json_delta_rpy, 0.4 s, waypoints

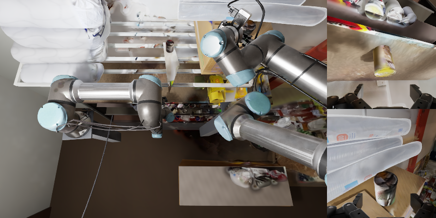R 291 -388 898, 57 -65 -50, -75 -66 1, 88. L 299 18 146, 76 35 -54, -33 93 13, 88. Camera -190 -20 1434, 28 -2 -96, -7 -100 0

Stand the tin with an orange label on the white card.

{"right": {"position": {"x": -1.0, "y": -2.1, "z": -0.1}, "rotation": {"roll": 0.0, "pitch": 0.0, "yaw": -0.2}, "grip": 0.99}, "left": {"position": {"x": 20.9, "y": 11.1, "z": -45.2}, "rotation": {"roll": -8.7, "pitch": 1.9, "yaw": 6.9}}}
